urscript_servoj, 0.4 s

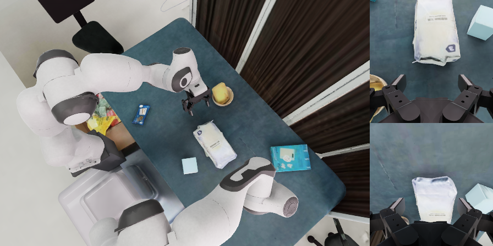R joints 1 18 -12 -119 41 124 8, 563 -260 156, 2 49 -87, -100 3 0, 85. L joints -14 19 6 -119 -44 131 71, 570 82 156, -2 -49 -87, -100 4 0, 85. Camera 311 -193 1189, 15 24 -96, 84 -54 0
servoj([0.0186, 0.3194, -0.2143, -2.0811, 0.7206, 2.1634, 0.1442]) # right
rq_move(1) # right
servoj([-0.2452, 0.3337, 0.1102, -2.0705, -0.7750, 2.2934, 1.2356]) # left
rq_move(0) # left

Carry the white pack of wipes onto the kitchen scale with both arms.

halt
